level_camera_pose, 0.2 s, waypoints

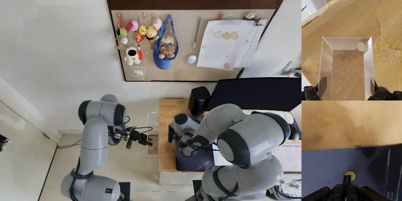R 201 1143 433, 18 98 1, 8 -3 100, 2. L -25 1232 467, 92 29 -28, -2 72 69, 81. Camera 1159, -2 83 56, 100 3 0
R550786358518598501508497600002 L494808367592529472498572569081

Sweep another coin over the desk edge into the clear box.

R538789363517599499507499600002 L494808367592529472498572569042
